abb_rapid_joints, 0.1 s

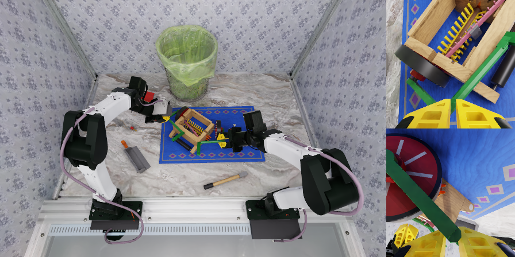R joints 17 81 36 -12 -37 105, 268 -118 86, 25 70 -67, -91 -6 -40, 10. L joints -11 108 78 -42 42 82, 376 119 114, 9 -69 -71, -98 9 -20, 3. Camera -112 -2 853, 50 0 -87, 0 -100 -1
T_ROB_R: MoveAbsJ [17.0,81.4,36.5,-11.7,-37.0,105.5], vmax, fine, tool0;
T_ROB_R: g_MoveTo 9.8;
T_ROB_L: MoveAbsJ [-11.3,108.2,77.6,-41.9,42.2,82.0], vmax, fine, tool0;
T_ROB_L: g_MoveTo 3.5;

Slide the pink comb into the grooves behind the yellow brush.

T_ROB_R: g_MoveTo 0.0;
T_ROB_L: MoveAbsJ [-15.6,111.7,87.8,-57.4,32.5,92.9], vmax, fine, tool0;
T_ROB_L: g_MoveTo 8.4;
